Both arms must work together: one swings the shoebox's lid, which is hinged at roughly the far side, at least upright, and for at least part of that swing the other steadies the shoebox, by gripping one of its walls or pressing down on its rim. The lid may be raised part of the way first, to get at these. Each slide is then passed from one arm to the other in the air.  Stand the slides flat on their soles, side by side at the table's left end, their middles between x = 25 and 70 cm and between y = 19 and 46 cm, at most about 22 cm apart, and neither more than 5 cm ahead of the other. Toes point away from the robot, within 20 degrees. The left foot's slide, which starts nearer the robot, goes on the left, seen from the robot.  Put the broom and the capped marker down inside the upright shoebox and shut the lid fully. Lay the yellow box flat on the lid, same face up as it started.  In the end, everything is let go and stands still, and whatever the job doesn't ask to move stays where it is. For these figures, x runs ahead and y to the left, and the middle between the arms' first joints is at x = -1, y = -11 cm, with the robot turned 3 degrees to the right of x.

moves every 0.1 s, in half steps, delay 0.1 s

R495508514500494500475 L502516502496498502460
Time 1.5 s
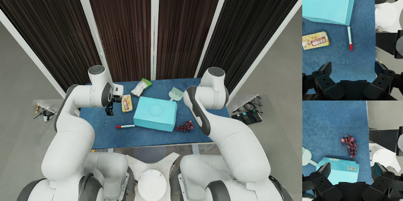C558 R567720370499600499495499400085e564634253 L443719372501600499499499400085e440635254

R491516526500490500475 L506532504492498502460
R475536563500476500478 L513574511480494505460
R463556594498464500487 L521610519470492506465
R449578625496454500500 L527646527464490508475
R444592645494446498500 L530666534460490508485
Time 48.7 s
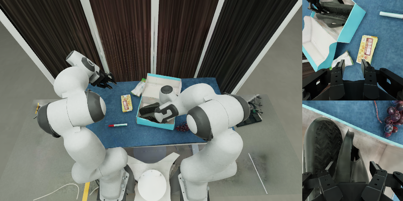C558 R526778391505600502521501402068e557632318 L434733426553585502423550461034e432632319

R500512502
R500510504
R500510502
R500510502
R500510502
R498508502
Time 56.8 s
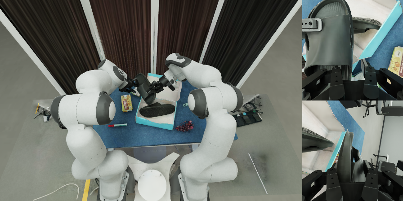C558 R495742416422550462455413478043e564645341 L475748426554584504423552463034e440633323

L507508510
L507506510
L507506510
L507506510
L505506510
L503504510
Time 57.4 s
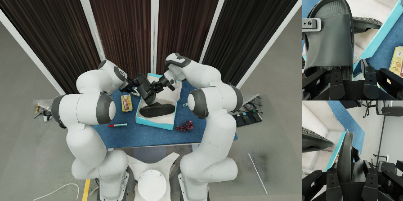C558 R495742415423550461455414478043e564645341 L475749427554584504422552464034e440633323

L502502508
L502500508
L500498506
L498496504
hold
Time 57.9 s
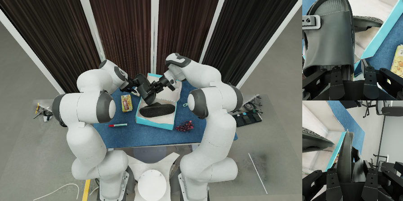C558 R495742415423550461455414478043e564645341 L476749428555583504423553465034e440634325

hold
L500498496
L500498494
L500498494
L500500494
L500500494
L500500494
L500500494500500500466
L500500494500500500466
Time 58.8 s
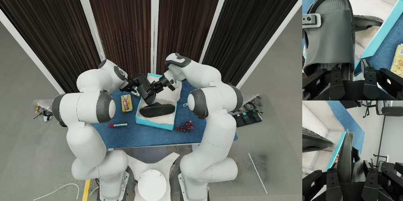C558 R495742415423550461455414478043e564645341 L476749428555583504423553465030e440634325

L500500496500500500470
L500500496500500500480
L498500494500500500490
L498500494500500500491
L498500494500500500491
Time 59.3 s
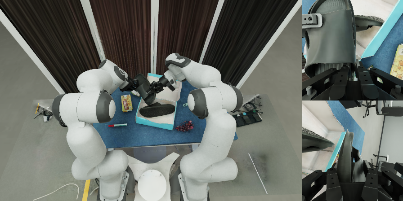C558 R495742415423550461455413478043e564645341 L476749428555583505423553465008e440634325

L498500494500500502492
L498500494
L498500494
L498500494
L498500494
L498500494
L498500496
R502500504
R504500504
R504500504
R504502506
R504502506
R504502504
R502502504
R502502504
R502502504
R502502504
R502502504
R502502504500500500525
R500502504500500500525
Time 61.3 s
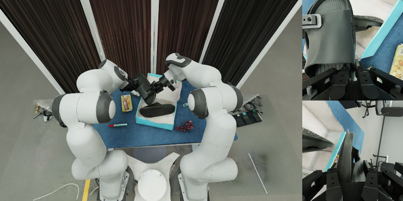C558 R495742415422550461456413478043e564645341 L476749428555584505422553465008e440633324

R500502504500500500525
R498500500500498500519
R494498492498496502511 L502500506
R491502483496496502500 L503494514
R491504481496496500500 L503492516
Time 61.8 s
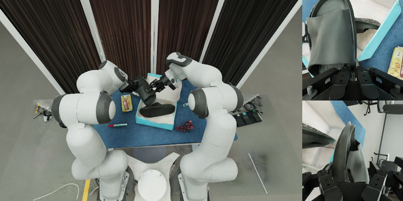C558 R496742418422551464455414477068e565646341 L475750426554584503422551465006e440633324

R491502481496496500500 L503492516
R493502482496496500500 L505492516
R495500484 L505492516
R497498486 L507494514
R499498490 L507496512
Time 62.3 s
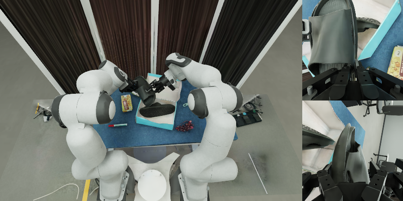C558 R495742417422550462455414477068e564646341 L475749426554584504422551465006e440633324

R500498492 L505498510
R502500494 L504502506
R504500498 L502506502
R514494505 L496506500
R523488511 L492506500
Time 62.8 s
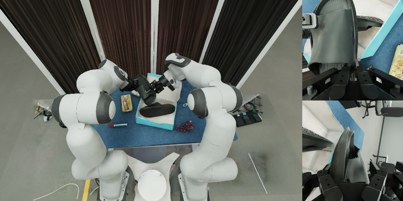C558 R494742415423550461456413478068e564646341 L476748428555584505423553465006e440633324

R545474520502500500500 L468506498498498500494
R564462531504498500500 L444504497498496500494
R561478527518488497500 L402504491496480502494
R549500519530480496500 L371502481492468504494
R514542495553456491500 L344500468488448505494
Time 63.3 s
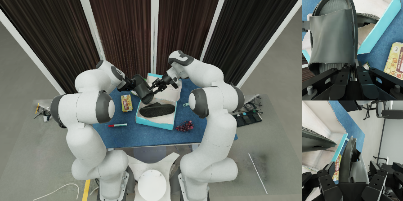C558 R502740418425553459455415472068e564645341 L466749429554584508425552458006e438633323

R487574475571438486500 L330496453486430507494
R467588472583422476500 L333490445483416511494
R460588468590412469500 L339486439481406511494
R466576468588402461500 L355488436479396511494
R476566471586398457500 L365490437477390511494
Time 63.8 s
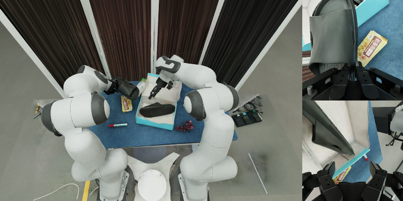C558 R497755411457581460471445421068e558644338 L435750426542587524455543422006e436631317

R487554479575402454500 L377498441474384509494
R493546484564408455500 L385502444474380507494
R500532492546430466500 L394510454472378502494
R506520500533450478500 L400516461474378501494
R513508511521472489500 L403524473474378495494
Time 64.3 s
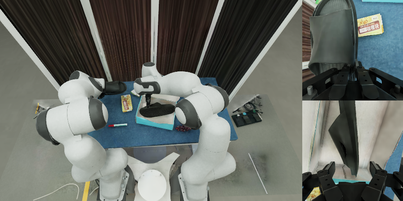C558 R492764405500598480511480403068e548641332 L413751421518593531523527406006e435629312

R517502517514486497500 L405532483476376493494
R515498519510494501500 L404550495478376491494
R511496517508496502500 L404566505481376489494
R507496512508496502500 L403584521484376491494
R503496512508496502500 L400600533486378493494
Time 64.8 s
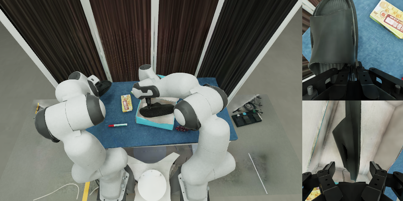C558 R494765406504598483515483403068e547641331 L399757419504596526581512442006e432631317

R504498508506496502500 L412612535490394497494
R502498504 L426620536492410500494
L448618529494440502494
L465610522496464504494
L477590515498482504494
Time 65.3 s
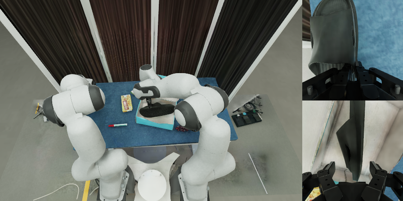C558 R495764408503599486517486402068e548640330 L386779423494598518600507499006e427641335

L483570511500492504494
L488544507
L492526508
L494516504
L496514502
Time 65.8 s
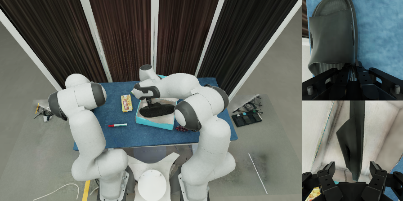C558 R495764408503599486517486402068e548640330 L384787425492598517600508502006e426647342

L496514500
L496514500
L496512500
L496512500
L498512500
L498512498
L498510498
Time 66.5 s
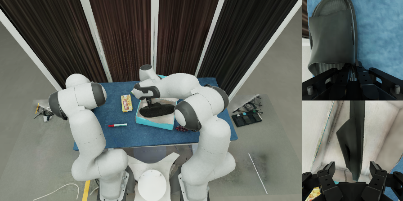C558 R495764408503599486517486402068e548640330 L384788425491598518600509502006e425647343

L498508496
L498506496
L498506496
L498506496
L498504496
L498504496
L498504496
L498504496
L498504496
L498504496
L498504496
R502510500498500502500 L498504496498498500528
R502520500496500504500 L498504496498498500528
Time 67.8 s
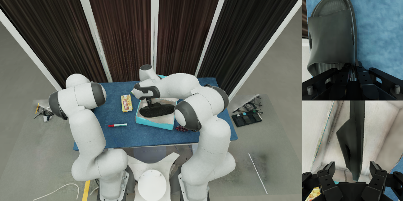C558 R495764408503599486517486402068e548640331 L384788425491598519600509502008e425648343

R504542498494498508500 L499498490498500500526
R506560496491498512500 L499486488500500500517
R504572496493498512500 L497462478500500500507
R504576492495498510500 L500442468
R501566490498498506500 L508404458
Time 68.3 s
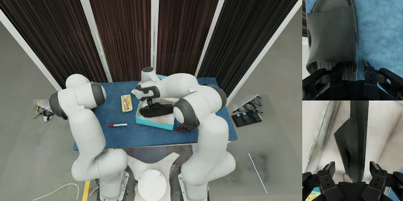C558 R496774407501598482518483403068e547643334 L383789424491598518600508504034e425647342

R497554490 L517372451
R494538492 L533346450
R496528494 L549334451
R496516496 L554356455
R496510496 L552384457
